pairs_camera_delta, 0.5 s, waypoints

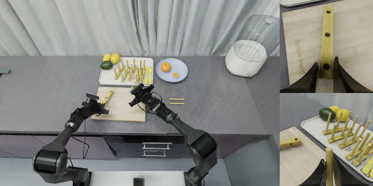R -26 -15 961, -50 -39 77, 75 -64 17, 8. L -226 74 1024, 24 -14 96, 93 31 -19, 17. Camera 942, -3 -56 -83

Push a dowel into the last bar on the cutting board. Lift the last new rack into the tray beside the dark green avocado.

R: position x=-78 y=+7 z=-33 rotation rx=-5.2 ry=-39.9 rz=+10.2 grip=-8 | L: position x=+57 y=+8 z=-19 rotation rx=-2.3 ry=+14.2 rz=+16.8 grip=-17
